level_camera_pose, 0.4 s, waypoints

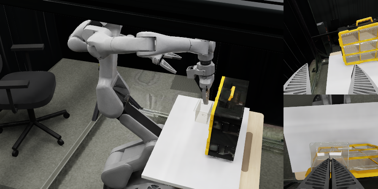R 341 1022 1425, 13 99 0, 40 -5 92, 4. L 226 1031 1840, 91 37 -21, -31 26 -91, 119. Base. Camera 1340, 0 56 83, 100 0 0
R585756606513599500540495592004 L557758710591537479469526409119 B500500500

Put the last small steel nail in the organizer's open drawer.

R585770607512599500540495592000
